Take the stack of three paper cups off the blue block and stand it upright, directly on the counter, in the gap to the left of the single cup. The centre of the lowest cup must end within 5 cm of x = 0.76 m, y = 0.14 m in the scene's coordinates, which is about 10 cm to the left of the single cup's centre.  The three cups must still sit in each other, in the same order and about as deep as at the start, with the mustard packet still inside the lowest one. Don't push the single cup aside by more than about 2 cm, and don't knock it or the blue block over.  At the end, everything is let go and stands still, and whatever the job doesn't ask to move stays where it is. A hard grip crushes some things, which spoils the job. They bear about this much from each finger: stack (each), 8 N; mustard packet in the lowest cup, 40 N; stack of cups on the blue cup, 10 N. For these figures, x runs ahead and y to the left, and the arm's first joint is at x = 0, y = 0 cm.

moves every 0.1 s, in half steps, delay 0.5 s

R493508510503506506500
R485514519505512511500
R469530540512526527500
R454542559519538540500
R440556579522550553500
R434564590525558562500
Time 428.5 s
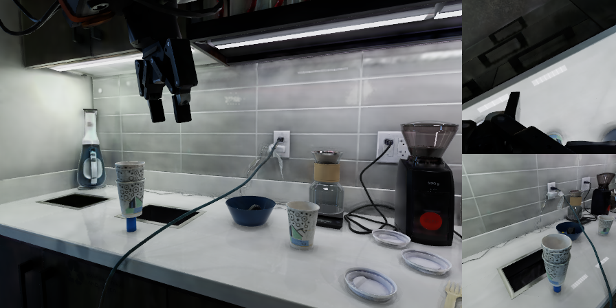C505 R479494344511598513438497578084e364433281

R429568597526562566500
R428570598528564567500
R428568598529566569500
R430568598529568569500
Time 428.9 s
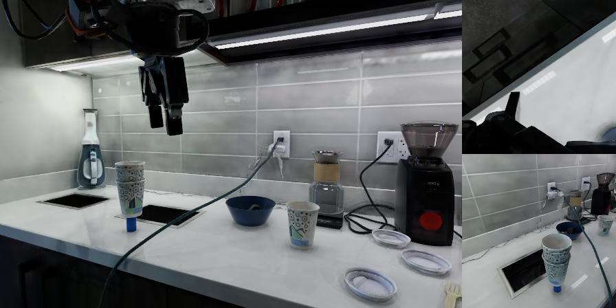C505 R473500351499598521452481585084e367431283

R433568598529568566500
R436570598526570566500
R435570597526570566500
R436570596526568566500
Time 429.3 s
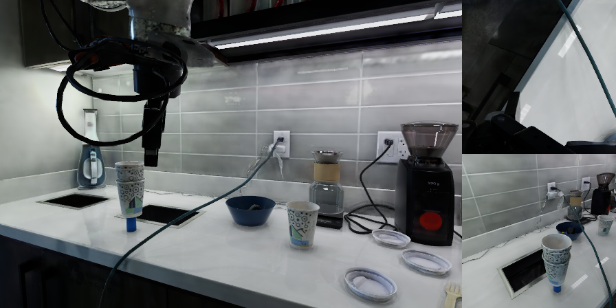C505 R462510366475589539489458590084e373428286

R436570593526568566500
R436572590525568567500
R438574589523568569500
R439576587525566567500
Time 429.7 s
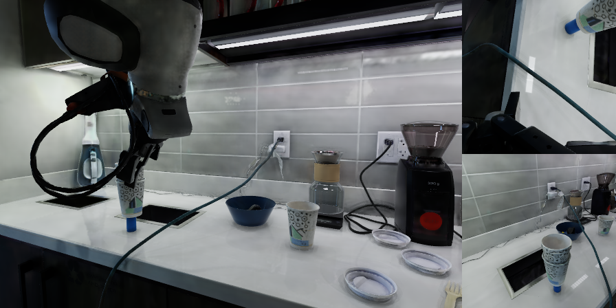C505 R451520381464570562534448578084e379426288

R442580587525564564500
R443586589524562563500
R448580582521556557500
R454574576520550553500
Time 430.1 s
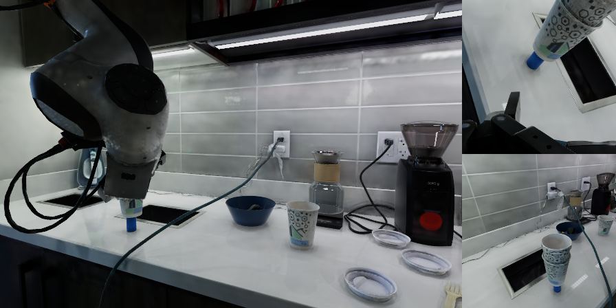C505 R440529397468545583574457552084e386425290

R470558558514536539500
R483544543511526526500
R498526527507516513500
R506510519505508506500
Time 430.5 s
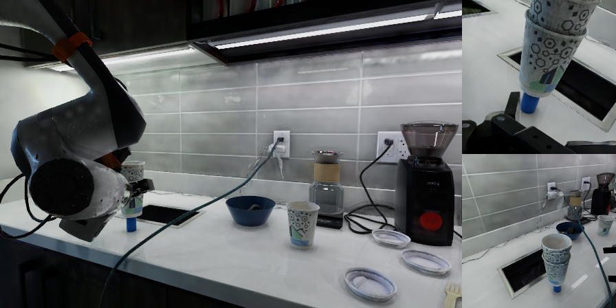C505 R430539410486524596597482519084e396423300

R507500513
R507494510
R507492507
R505492506
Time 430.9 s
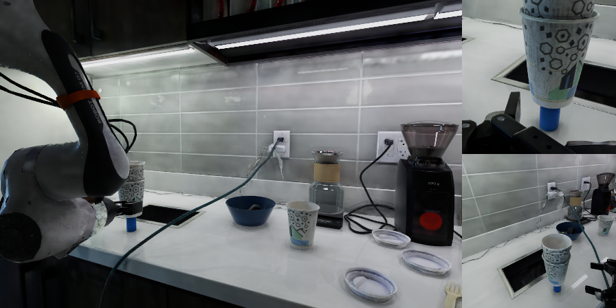C505 R425547416498517598600499502084e404424314

R505494506
R503498503
hold
hold
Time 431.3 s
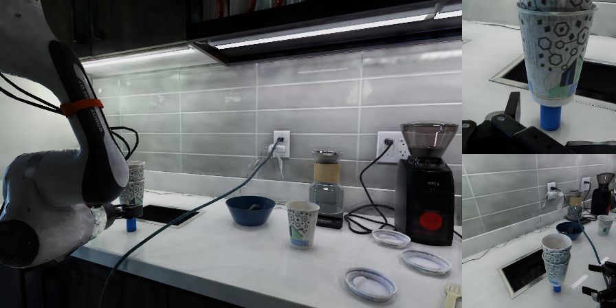C505 R425548417498517599600500502084e405425317

hold
hold
hold
hold
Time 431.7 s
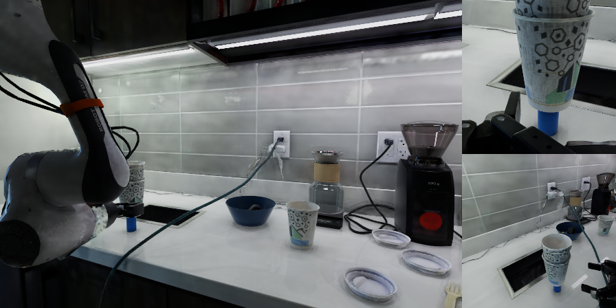C505 R426547418499515599600500501084e405425318

R498506507
R497514517
R490532534
R486548549499496501500
R484558562499494501500
R484562570497494500500
R488556575
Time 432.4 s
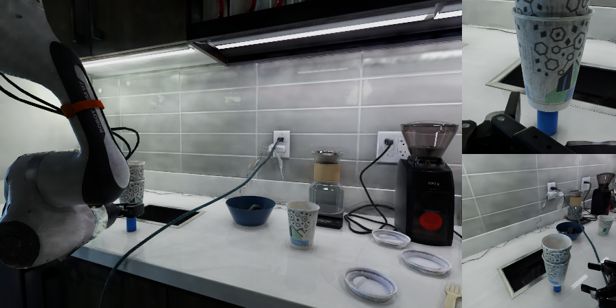C505 R426547418500515599600500500084e406425320

R488548575
R489528573
R491512569501498501500
R493490556504498502500
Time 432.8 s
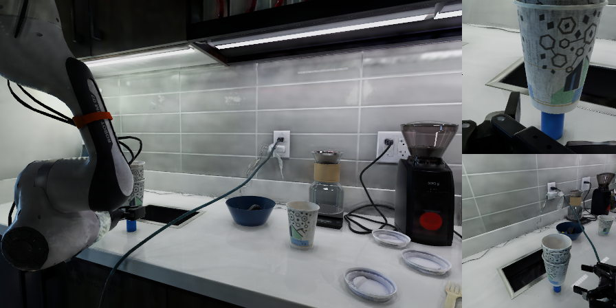C505 R425551424499515599600500501084e409427327

R494476544506498500500
R498462527507498502500
R497452514508500500500
R497450506508500503500
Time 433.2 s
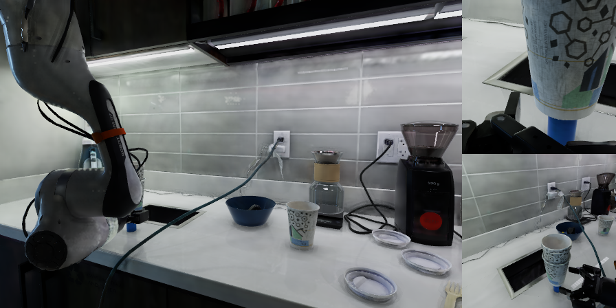C505 R423557435497514599600500503084e413432338

R496446501508500503500
R494456497506500503500
R495466494
R493476490
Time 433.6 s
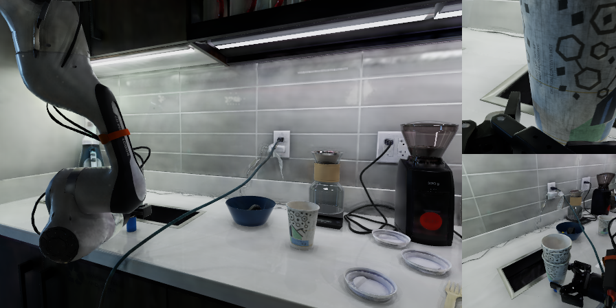C505 R423554441497511599600499503084e413433340

R493482487
R493486487
R495486489
R496488493
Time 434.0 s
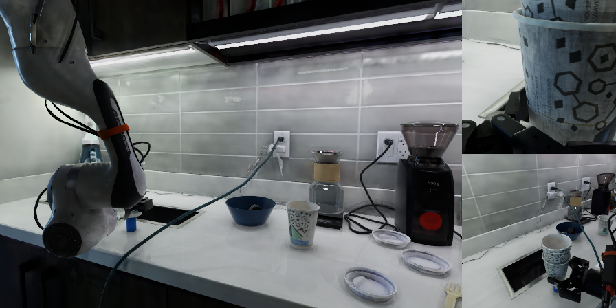C505 R423549443497507600600498503084e412432338

R497492497
hold
hold
R501508501
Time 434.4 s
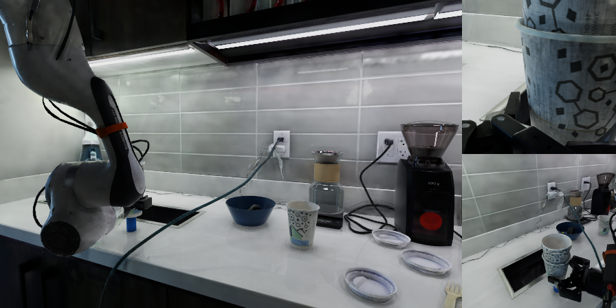C505 R422548442497507600600499503084e411431337

R503508503
R503508503
R503506503
R503506503
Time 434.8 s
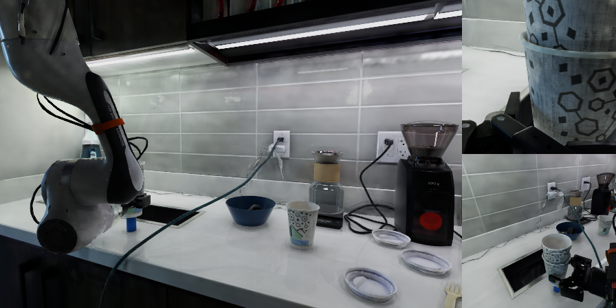C505 R422546441497506600600500503084e410430335

R501504504
R501504504
R501502504
R503488509504500499500
R502474511509500497500
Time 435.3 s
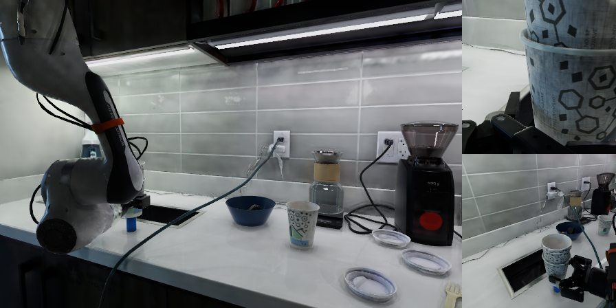C505 R422547441497507600600500503084e410430335

R502454517514498498500
R501436518520498498500
R499422517526498498500
R497414514527498497500
R494418508526498498500
R496424504523498498500
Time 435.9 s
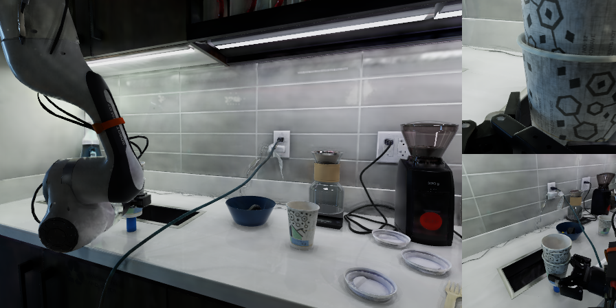C505 R422545442497505600600500503084e410430335

R494444500517498498500
R496462496513498499500
R495474494508498500500
R495480491507498499500
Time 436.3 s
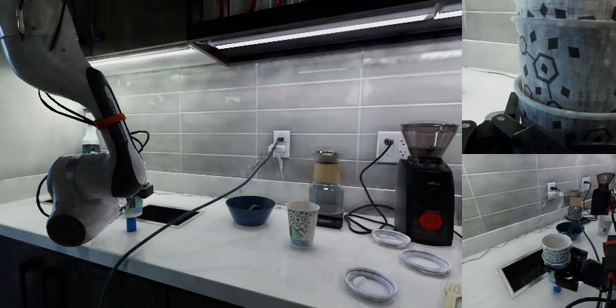C505 R423536446497495600600498503084e409430333

R495480491507498499500
R495480491507500499500
R495484491
R496490490
